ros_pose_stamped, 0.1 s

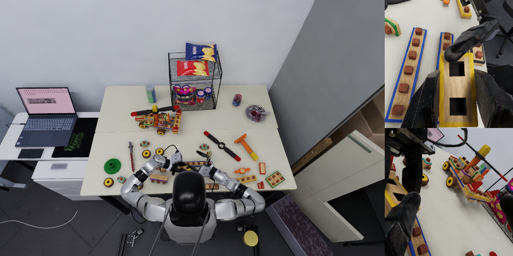R 280 -25 147, 60 80 -7, 67 -45 60, 77. L 246 21 109, -4 -87 -49, -98 -7 20, 31. Camera -157 8 1169, 53 -2 -85, -1 -100 2
right_pose: {position: {x: 0.2797, y: -0.0250, z: 0.1471}, orientation: {x: -0.519, y: -0.517, z: -0.674, w: 0.097}}
right_gripper: {position: 0.0765}
left_pose: {position: {x: 0.2463, y: 0.0208, z: 0.1086}, orientation: {x: 0.664, y: -0.551, z: 0.306, w: 0.402}}
left_gripper: {position: 0.0310}

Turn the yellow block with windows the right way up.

right_pose: {position: {x: 0.2796, y: -0.0250, z: 0.1469}, orientation: {x: -0.520, y: -0.516, z: -0.673, w: 0.096}}
right_gripper: {position: 0.0777}
left_pose: {position: {x: 0.2648, y: 0.0216, z: 0.1247}, orientation: {x: 0.672, y: -0.471, z: 0.332, w: 0.465}}
left_gripper: {position: 0.0000}
